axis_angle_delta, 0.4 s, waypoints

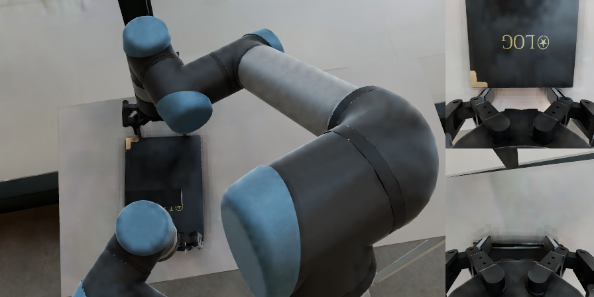R 579 102 23, -12 3 -99, -15 -99 -1, 85. L 345 136 16, 13 -2 -99, -15 -99 0, 85. Camera 100 70 1029, 38 -8 -92, -19 -98 0

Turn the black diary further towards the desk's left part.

right position: -0.5 3.5 -0.5; rotation: -0.04 0.07 1.00 12.5
left position: -0.4 -1.4 0.2; rotation: 0.01 -0.04 1.00 12.6
